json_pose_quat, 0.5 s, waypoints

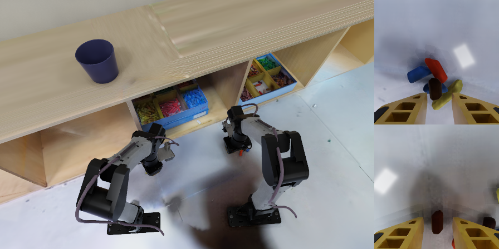R 279 -201 17, 1 -2 -100, 24 -97 2, 25. L 210 166 29, -4 8 -100, -86 -50 -1, 21. Camera -99 31 913, 50 -3 -86, -6 -100 0
{"right": {"position": [0.279, -0.201, 0.017], "rotation": [0.010, 0.993, 0.119, 0.003], "gripper": 0.025}, "left": {"position": [0.210, 0.166, 0.029], "rotation": [0.027, -0.866, 0.498, 0.038], "gripper": 0.021}}

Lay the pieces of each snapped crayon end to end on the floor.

{"right": {"position": [0.278, -0.201, 0.014], "rotation": [0.010, 0.993, 0.119, 0.002]}, "left": {"position": [0.216, 0.161, 0.025], "rotation": [0.029, -0.874, 0.483, 0.030]}}
